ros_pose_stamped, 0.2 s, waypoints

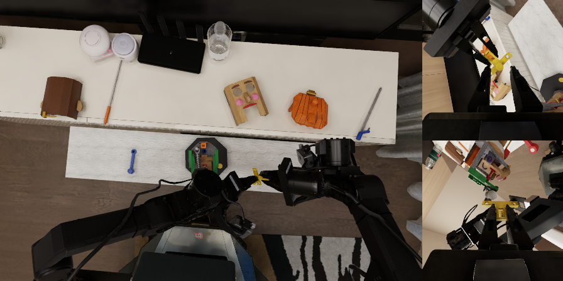R 334 -168 221, -2 82 -58, -76 -38 -52, 13. L 323 -134 222, 30 -79 -54, -56 32 -77, 29. Camera 384 -34 870, 5 1 -100, 8 -100 -1
right_pose: {position: {x: 0.3344, y: -0.1676, z: 0.2208}, orientation: {x: -0.807, y: 0.370, z: 0.199, w: 0.414}}
right_gripper: {position: 0.0127}
left_pose: {position: {x: 0.3228, y: -0.1342, z: 0.2217}, orientation: {x: 0.334, y: -0.811, z: 0.480, w: 0.014}}
left_gripper: {position: 0.0293}

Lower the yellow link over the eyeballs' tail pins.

right_pose: {position: {x: 0.3356, y: -0.1688, z: 0.2194}, orientation: {x: -0.808, y: 0.371, z: 0.196, w: 0.412}}
right_gripper: {position: 0.0000}
left_pose: {position: {x: 0.3229, y: -0.1343, z: 0.2219}, orientation: {x: 0.334, y: -0.811, z: 0.480, w: 0.014}}
left_gripper: {position: 0.0259}
